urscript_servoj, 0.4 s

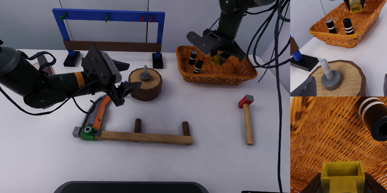R joints 8 123 -93 -20 55 -103, 470 -300 100, 23 -23 -94, 84 53 7, 36. L joints -25 113 -33 33 -62 3, 323 13 135, 52 -82 -25, -86 -49 -16, 69. Camera -19 -18 439, 65 -3 -76, 0 -100 3
servoj([0.1393, 2.1500, -1.6195, -0.3458, 0.9573, -1.8033]) # right
rq_move(163) # right
servoj([-0.4404, 1.9683, -0.5839, 0.5751, -1.0906, 0.0581]) # left
rq_move(79) # left

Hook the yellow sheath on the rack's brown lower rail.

servoj([0.2524, 1.8536, -1.2234, -0.4841, 0.6415, -1.5109]) # right
rq_move(255) # right
servoj([-0.3557, 1.8557, -0.5505, 0.8871, -1.0245, 0.0610]) # left
rq_move(77) # left
